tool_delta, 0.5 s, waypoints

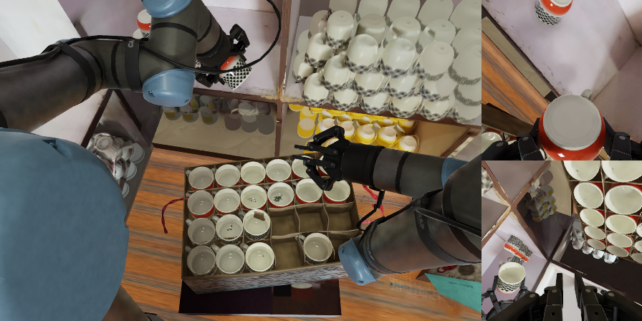R 87 651 346, -75 49 46, -24 44 -86, 17. L -60 608 550, 24 91 35, 72 -40 56, 68. Camera 756, -6 89 45, 100 6 0

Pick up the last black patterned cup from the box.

R570632452446520409499 L599486530538587526460
